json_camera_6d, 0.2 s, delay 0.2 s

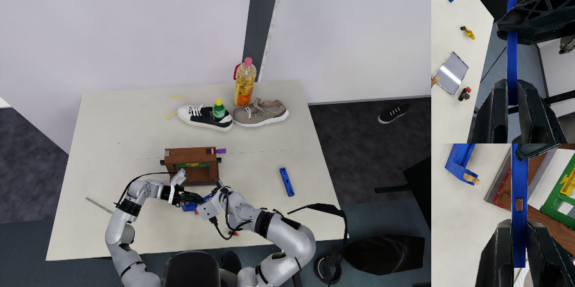R 0 166 852, -32 1 95, -52 -84 -16, 10. L -51 190 849, 97 22 12, 10 13 -99, 8. Camera 1035, 1 -47 -88
{"right": {"position": [0.000, 0.166, 0.852], "rotation": [-0.793, 0.542, -0.277, -0.517, -0.840, -0.163], "gripper": 0.010}, "left": {"position": [-0.051, 0.190, 0.849], "rotation": [0.232, -0.967, -0.107, 0.097, 0.133, -0.986], "gripper": 0.008}}

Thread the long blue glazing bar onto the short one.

{"right": {"position": [0.000, 0.166, 0.853], "rotation": [-0.795, 0.541, -0.276, -0.517, -0.841, -0.160], "gripper": 0.000}, "left": {"position": [-0.051, 0.190, 0.849], "rotation": [0.233, -0.967, -0.107, 0.095, 0.132, -0.987], "gripper": 0.023}}
